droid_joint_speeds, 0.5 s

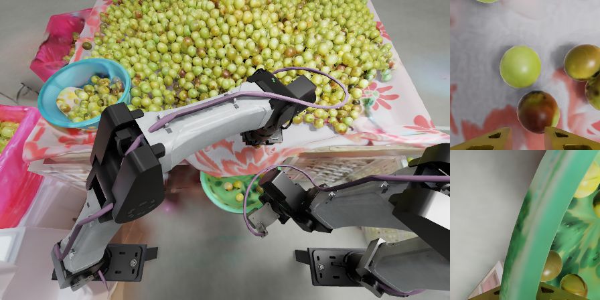R joints 49 103 21 11 2 -85, 171 -125 291, 24 22 -94, 68 65 33, 8. L joints -55 137 122 -66 -13 -56, 322 -80 431, 27 0 -96, 4 -100 1, 18. Camera 54 2 923, 42 1 -91, 2 -100 -1

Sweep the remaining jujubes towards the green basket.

[0.00, 0.00, 0.00, 0.00, 0.00, 0.00, 1.00, 0.02, 0.11, 0.14, 0.26, 0.06, 0.69, 0.81]
